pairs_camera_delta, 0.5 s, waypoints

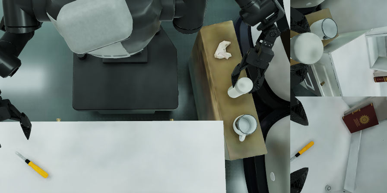R -444 166 1193, 22 85 47, -96 28 -4, 92. L 382 -29 1383, -30 84 45, -93 -37 5, 61. Camera 1426, 0 -15 -99

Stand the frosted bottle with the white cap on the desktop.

L: position x=-1 y=-14 z=-98 rotation rx=+0.1 ry=+0.0 rz=+0.0 grip=-41
